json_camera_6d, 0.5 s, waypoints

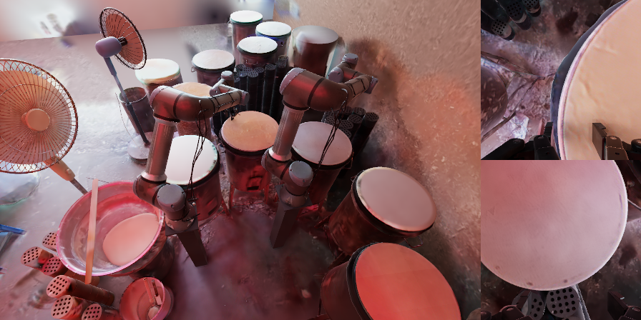R 568 -325 1369, 0 63 77, -74 -52 43, 87. L -76 -296 1523, 0 64 77, 81 45 -37, 47. Camera 1823, 0 -64 -77
{"right": {"position": [0.568, -0.325, 1.369], "rotation": [-0.678, 0.570, -0.465, -0.735, -0.523, 0.431], "gripper": 0.087}, "left": {"position": [-0.076, -0.296, 1.523], "rotation": [0.582, -0.625, 0.520, 0.813, 0.447, -0.372], "gripper": 0.047}}

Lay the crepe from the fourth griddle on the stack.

{"right": {"position": [0.568, -0.324, 1.369], "rotation": [-0.679, 0.569, -0.464, -0.734, -0.524, 0.432], "gripper": 0.088}, "left": {"position": [-0.076, -0.295, 1.525], "rotation": [0.582, -0.625, 0.521, 0.814, 0.446, -0.373], "gripper": 0.000}}
